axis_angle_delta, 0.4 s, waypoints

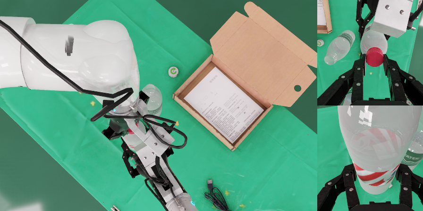R 409 152 135, 27 80 -54, 95 -32 1, 59. L 405 146 291, 0 0 -100, -100 3 -1, 30. Camera 311 -18 1181, 19 16 -97, 64 -77 0

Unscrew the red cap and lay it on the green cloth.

right position: 0.0 0.0 0.0; rotation: -0.61 0.54 -0.58 0.1; gripper: 1.8
left position: 0.0 0.0 0.0; rotation: -0.01 0.00 1.00 46.1; gripper: 0.0
